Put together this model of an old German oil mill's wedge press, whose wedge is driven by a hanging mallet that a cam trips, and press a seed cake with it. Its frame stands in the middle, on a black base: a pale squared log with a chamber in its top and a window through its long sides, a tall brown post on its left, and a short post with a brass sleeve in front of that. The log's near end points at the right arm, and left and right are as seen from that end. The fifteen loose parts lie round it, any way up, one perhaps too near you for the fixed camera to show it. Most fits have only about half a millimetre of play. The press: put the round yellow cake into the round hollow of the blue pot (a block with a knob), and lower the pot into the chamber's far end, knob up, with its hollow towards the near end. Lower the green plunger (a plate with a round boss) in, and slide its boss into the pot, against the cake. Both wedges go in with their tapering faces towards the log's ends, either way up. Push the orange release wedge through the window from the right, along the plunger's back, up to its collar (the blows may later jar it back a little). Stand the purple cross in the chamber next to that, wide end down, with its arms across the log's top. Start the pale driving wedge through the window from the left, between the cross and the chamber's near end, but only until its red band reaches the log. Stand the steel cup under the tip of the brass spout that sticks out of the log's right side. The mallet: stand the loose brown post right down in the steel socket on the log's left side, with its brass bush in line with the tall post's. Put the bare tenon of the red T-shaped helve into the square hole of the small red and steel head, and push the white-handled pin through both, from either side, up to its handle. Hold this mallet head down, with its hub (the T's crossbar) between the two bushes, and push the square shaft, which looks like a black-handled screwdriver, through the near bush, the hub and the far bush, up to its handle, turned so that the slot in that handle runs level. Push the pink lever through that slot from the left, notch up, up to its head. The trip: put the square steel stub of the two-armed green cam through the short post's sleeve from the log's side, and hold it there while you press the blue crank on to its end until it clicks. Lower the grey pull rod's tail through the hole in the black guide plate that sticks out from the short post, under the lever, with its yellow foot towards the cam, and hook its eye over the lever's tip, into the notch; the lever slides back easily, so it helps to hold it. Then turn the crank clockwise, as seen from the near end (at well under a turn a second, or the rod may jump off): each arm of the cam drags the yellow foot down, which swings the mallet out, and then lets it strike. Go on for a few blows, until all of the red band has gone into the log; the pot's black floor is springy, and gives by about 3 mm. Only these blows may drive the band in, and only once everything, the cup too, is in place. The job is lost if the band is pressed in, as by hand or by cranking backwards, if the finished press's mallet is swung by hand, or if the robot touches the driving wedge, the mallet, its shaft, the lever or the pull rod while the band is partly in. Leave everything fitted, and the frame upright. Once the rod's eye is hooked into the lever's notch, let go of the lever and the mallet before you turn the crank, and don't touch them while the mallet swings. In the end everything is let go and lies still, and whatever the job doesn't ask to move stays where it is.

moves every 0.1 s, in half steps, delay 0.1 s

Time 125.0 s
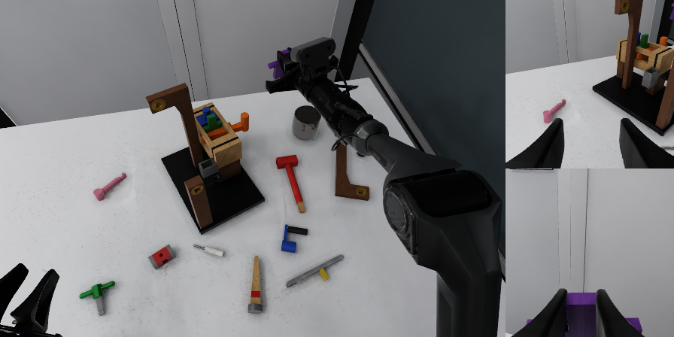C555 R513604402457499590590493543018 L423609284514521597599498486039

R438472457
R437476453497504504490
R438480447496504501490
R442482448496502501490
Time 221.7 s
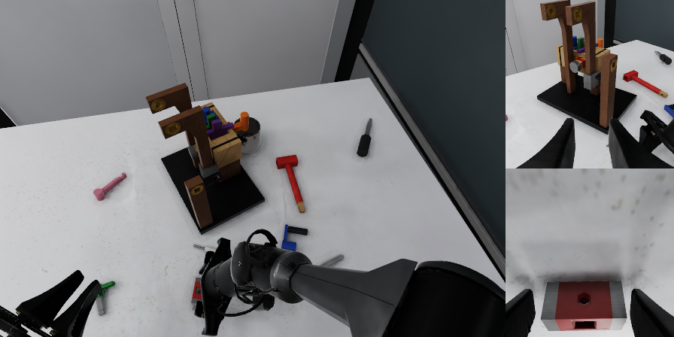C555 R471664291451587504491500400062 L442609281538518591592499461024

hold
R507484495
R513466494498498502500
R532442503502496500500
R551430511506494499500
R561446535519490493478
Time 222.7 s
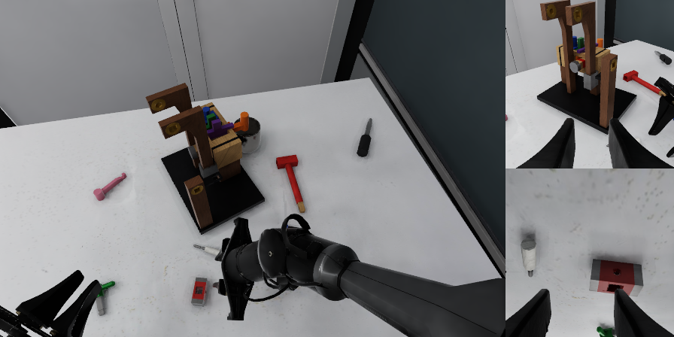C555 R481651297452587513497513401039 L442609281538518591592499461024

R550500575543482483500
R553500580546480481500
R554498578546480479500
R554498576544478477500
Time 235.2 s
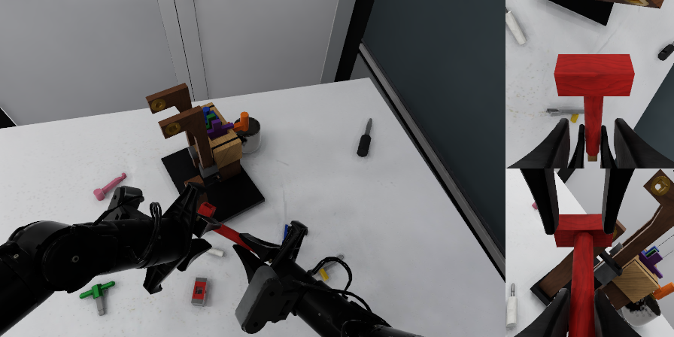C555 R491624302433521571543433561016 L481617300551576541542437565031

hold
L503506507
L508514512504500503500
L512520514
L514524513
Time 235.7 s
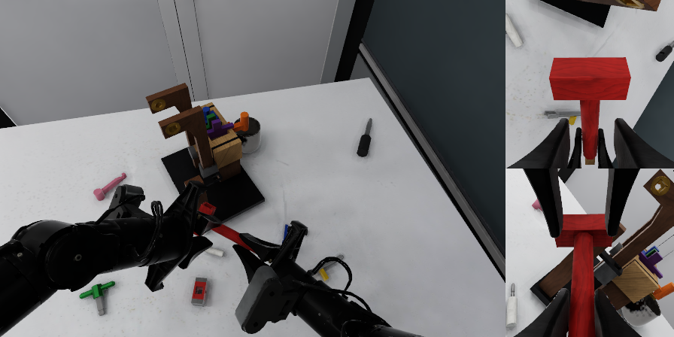C555 R491624302433521571543433561016 L482617302551575542542436564031

L513520508
L511518506
L511516506
L510512504
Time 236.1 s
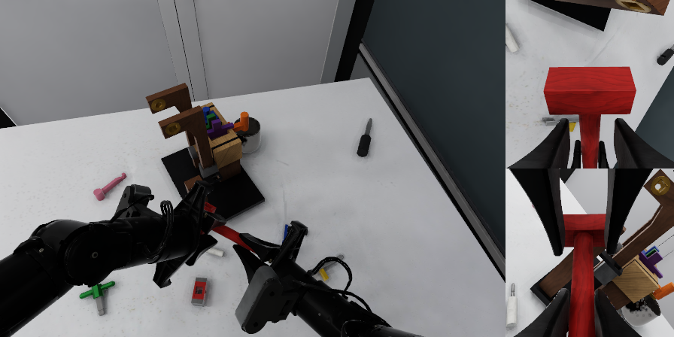C555 R491624302433521571543433561016 L483620304550575543542436564031

L512512502
L514514502
L512512502
L508510499
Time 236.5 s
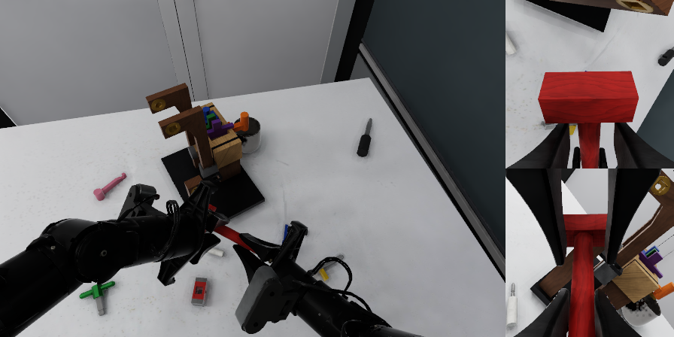C555 R491624302433521571543433561016 L484622305550575543542436564031

L507506497
L505504497
L505504497
L505504497
L505504497
L502504498
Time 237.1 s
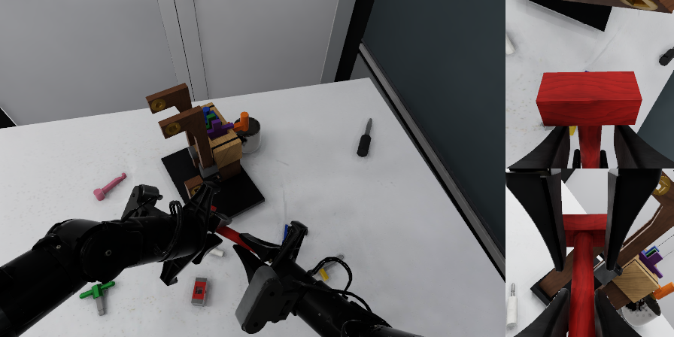C555 R491624302433521571543433561016 L485622305550575542543436564031

hold
hold
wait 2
L500500500500498500469
L500500500500498500469
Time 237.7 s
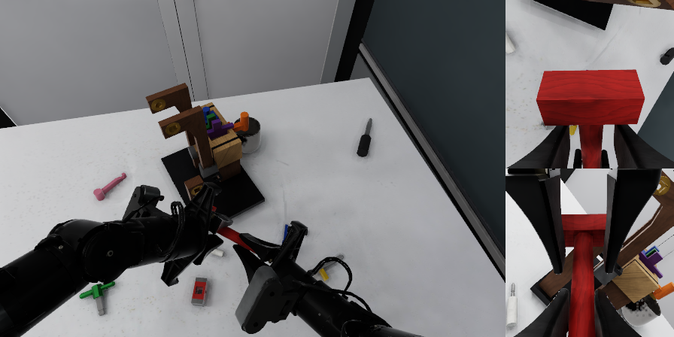C555 R491624302433521571543433561016 L485622305550576542543436564024

L500500500500498500483
L500500500500500500486
L500500500500500500486
L500500500500500500486
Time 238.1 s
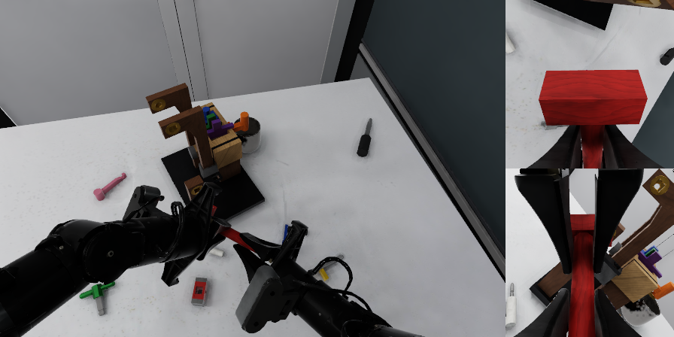C555 R491624302433521571543433561016 L485623305550576542543436564015

R498500500500500498514
R498502500500500498514
R498500500500500498511
hold
hold
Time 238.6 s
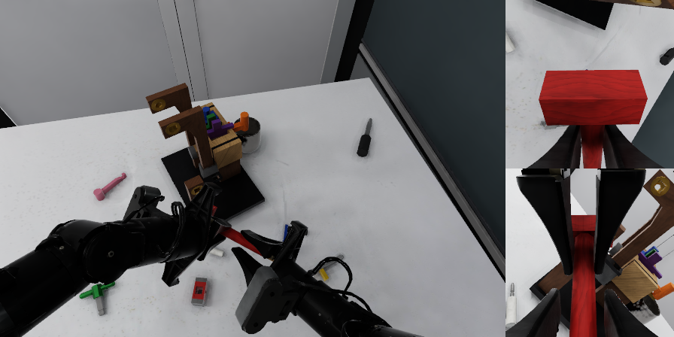C555 R491624302433521571543433561028 L485623305550576542542436564015

hold
R510496491
R517494483
R522496477
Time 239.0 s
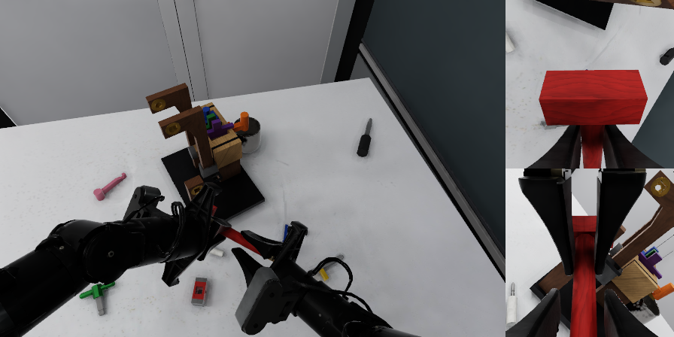C555 R491624301433521571543433560028 L485623305550576542542436564015

R517502483
R516504487
R515504486
R517504485
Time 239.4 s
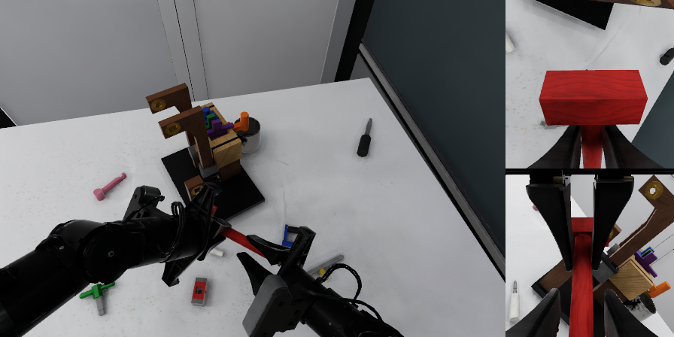C555 R494622299433520571543433560028 L485623305550576542542436564015

R517504485
R517504485
R515504486
R512506490
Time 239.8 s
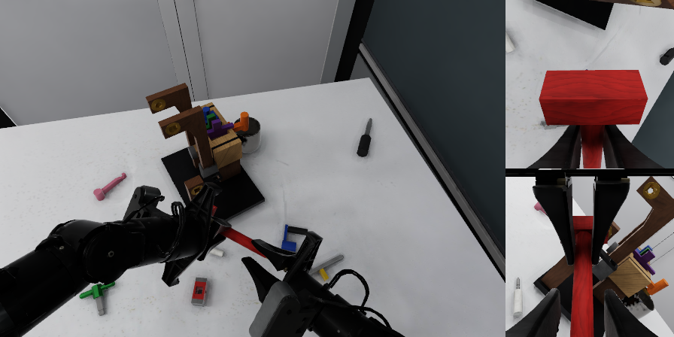C555 R496622296432520571543433560028 L485623305550576542542436564015

R509506495
R507508497
R505508497
R504506499
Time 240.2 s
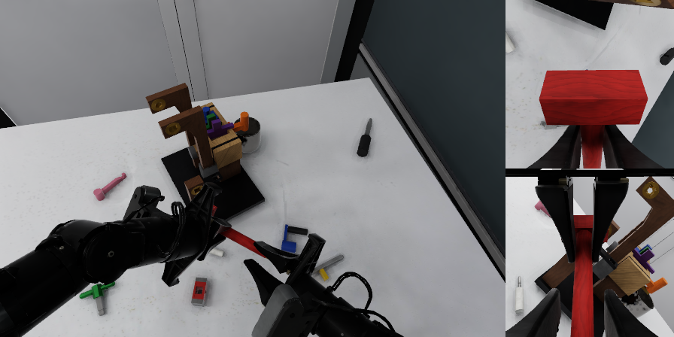C555 R496622296433520571543433560028 L485623305550576542543436564015

R504506499
R504506499
R502504498
hold
hold
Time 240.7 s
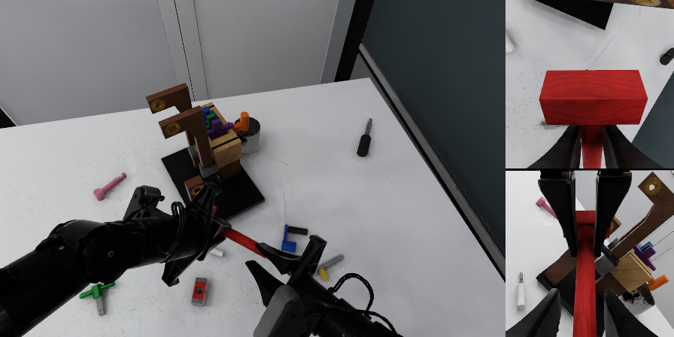C555 R497623295433521571543433561028 L485623305550576542543436564015

hold
R510496490 L476496496515502507490
R520490477 L452492494528504513490
R499492471491492505500 L433488489539506519490
R472498473480486509500 L429480488543506521490
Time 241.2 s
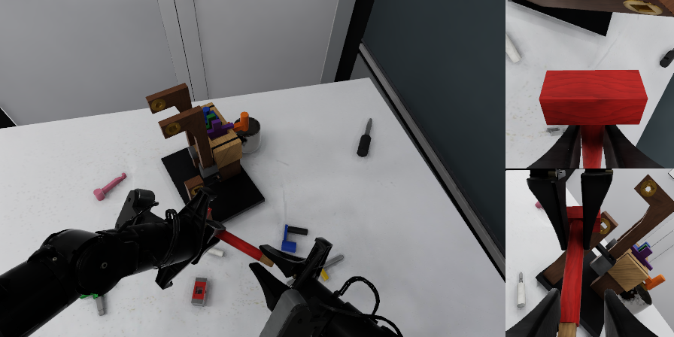C555 R498621293432521571543433561028 L481623304548574547546433559015

R445506478470480511500 L431478486545508522490
R428504484465476514500 L436478483545510520490
R426514494462476510500 L444480484543512520490
R431526500459478505500 L447480487543512520490
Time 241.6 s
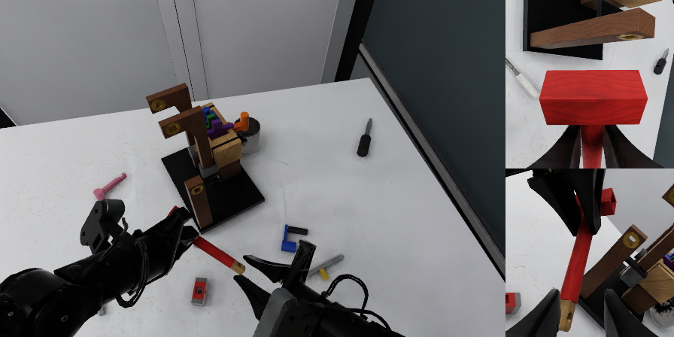C555 R490622289424527560539446574028 L471621301542567561557428540015

R442538508456482499500 L453482492545512522490
R451546514454486494500 L454484494545512524490
R465554525453492488500 L456484497544510526490
R476560532454496484500 L456482499542510525490
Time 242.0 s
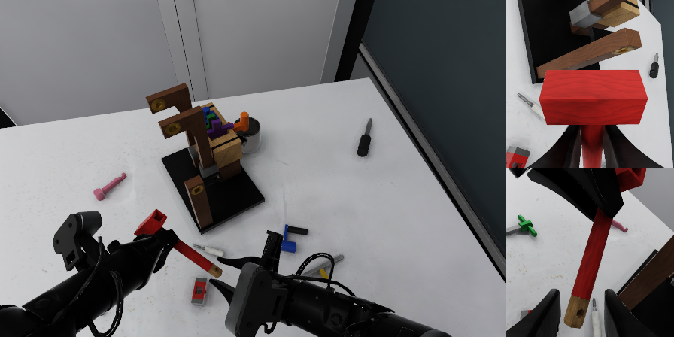C555 R481628290419539544531466589028 L463620300540557572568429518015

R491566541455502480500 L457482501542508525490
R502572549457506479500 L461482502540506525490
R515572555461510477500 L468480499540508525490
R523572559466514476500 L474480498538510525490
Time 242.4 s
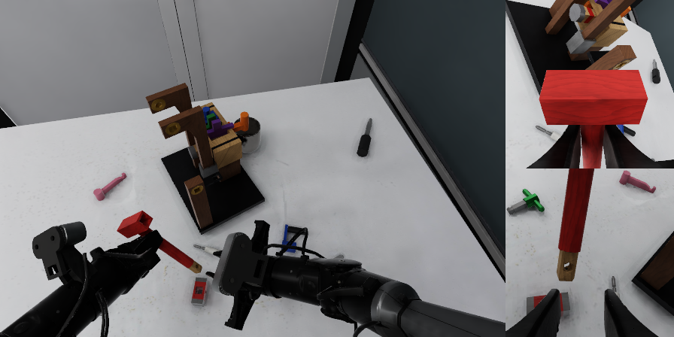C555 R479638295424557532529485595028 L457618300537546581578438500015

R522556548475512482500 L480482497530508517490
R517560545480512484500 L484482497528508517490
R509562542486510487500 L487482496526506517490
R507562540488510488500 L487484496526506517490
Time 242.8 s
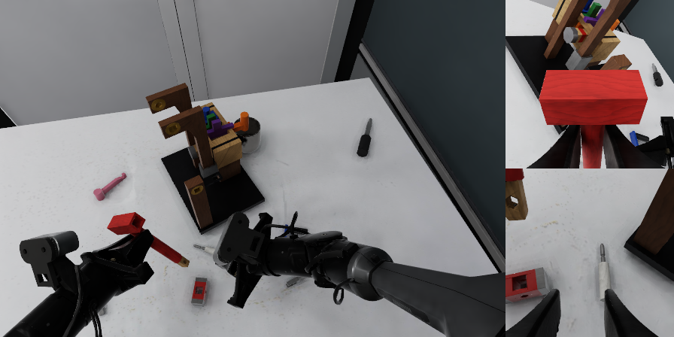C555 R482650303433570527534497594028 L454616300536537586585449485015

R507548532493508491500 L489486496520504512490
R505526521497506495500 L485484493524506514490
R504510515 L481482491531506519490
R502502512 L480478486536508526490
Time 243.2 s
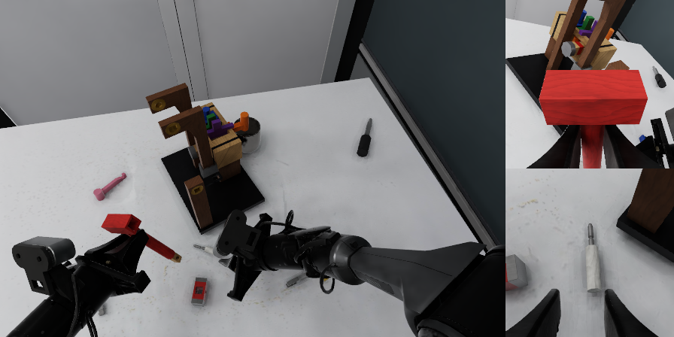C555 R483656305437573526537499593028 L452615300536531588588458478015

R500500512 L482476485540508527490
R500500512 L485474483538508527490
R500500512 L487476484536508524490
R502502511 L489480484529506519490
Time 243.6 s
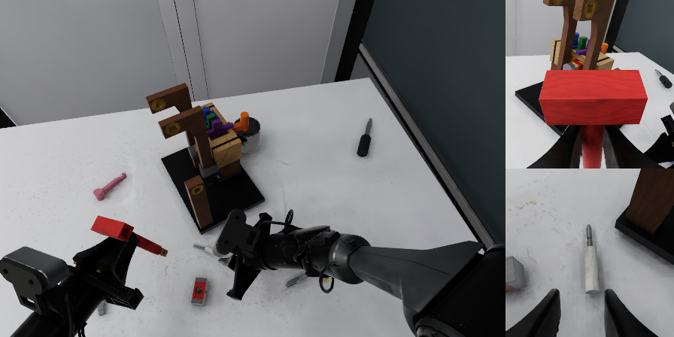C555 R483656305437573526537499593028 L450613299537519591592477468015

R503502507 L491482482526504517490
L493484483522504516490
L491484482522504516490
L493484483520504512490
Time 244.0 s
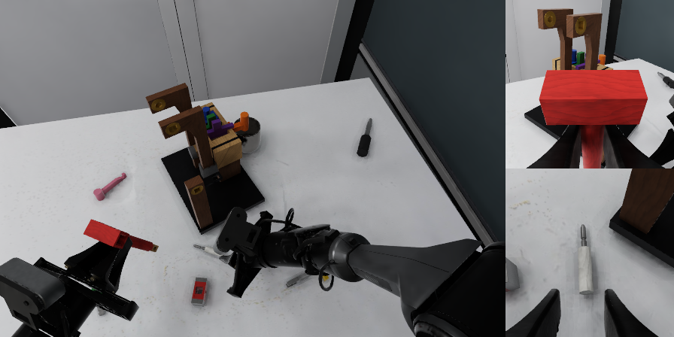C555 R483656306437573527538499593028 L448611297538511592593491463015

L496488487515504507490
L498490489510502502490
L497496493
L497500493
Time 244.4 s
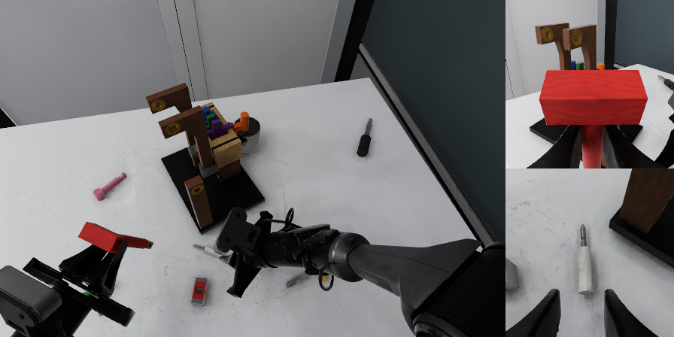C555 R483656306437573527538499593028 L448609296539505592592498461015

L499500494
L499502496
L499500496
hold
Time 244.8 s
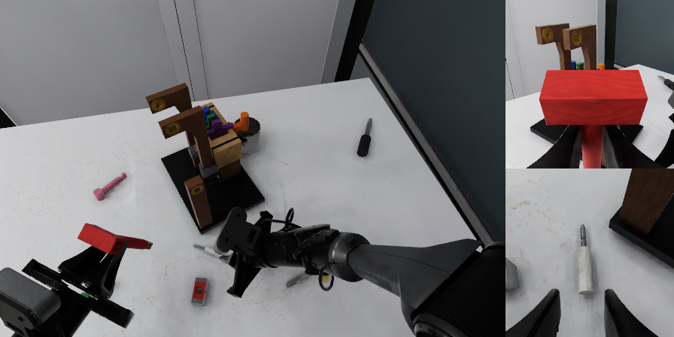C555 R483656306437573527538499593028 L448609295539505592592498461015

hold
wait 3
R491510505500496500500
R483518507500494500500
R485516506
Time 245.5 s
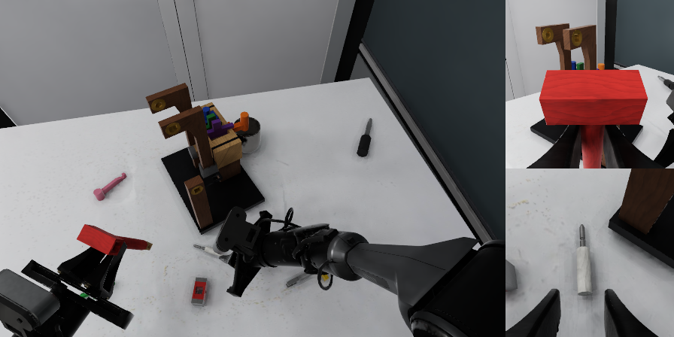C555 R483657307437573526537498593028 L448609295539505592592498461015

R481514503500494500500
R478512500500492502500
R476514500500492502500
R480510497500492502500
